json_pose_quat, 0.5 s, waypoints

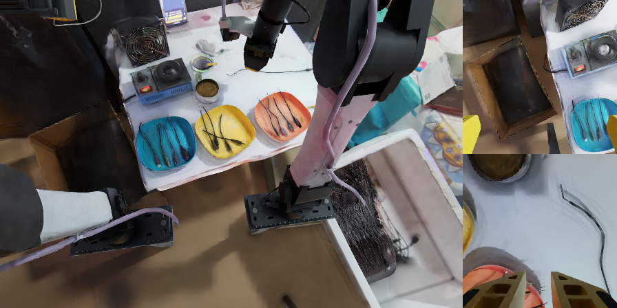R 355 -147 107, 1 15 -99, 92 -39 -5, 18. L 278 236 307, 48 0 -88, 0 -100 -1, 94. Camera -80 4 552, 39 -12 -91, -14 -99 7
{"right": {"position": [0.355, -0.147, 0.107], "rotation": [0.060, -0.833, -0.547, -0.046], "gripper": 0.018}, "left": {"position": [0.278, 0.236, 0.307], "rotation": [0.003, -0.969, 0.003, -0.245], "gripper": 0.094}}

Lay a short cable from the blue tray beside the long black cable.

{"right": {"position": [0.235, 0.027, 0.097], "rotation": [0.018, -0.967, -0.253, 0.006]}, "left": {"position": [0.278, 0.236, 0.308]}}
